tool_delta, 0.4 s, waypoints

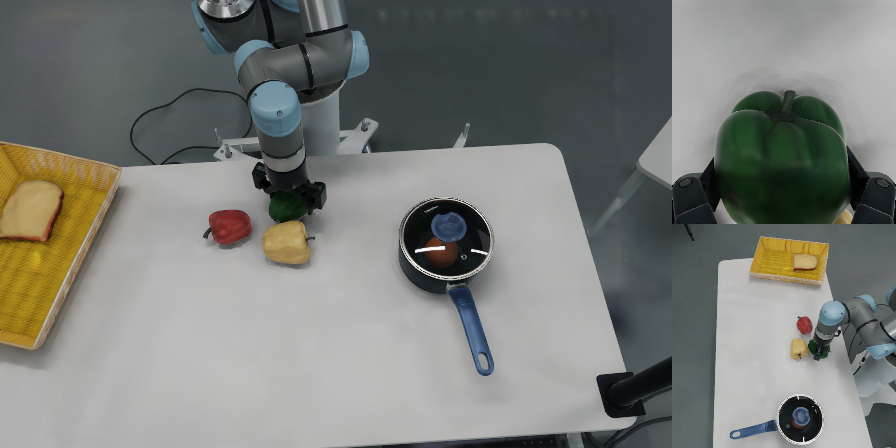R -108 976 568, 0 100 0, 93 0 -37, 78. Camera 994, -2 88 47, 100 2 0

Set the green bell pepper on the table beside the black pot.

R500500462500500500461
